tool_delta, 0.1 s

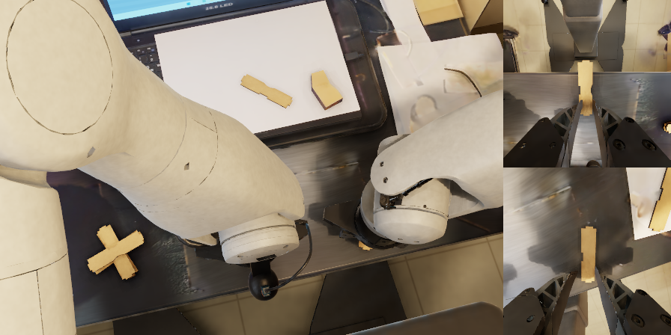R 173 805 160, 1 100 0, 98 -1 -17, 34. L 3 785 130, 1 100 0, -98 1 -21, 20. Camera 817, 0 95 32, 100 0 0

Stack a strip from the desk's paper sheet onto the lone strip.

R500500500500500500502 L504501507499500499494
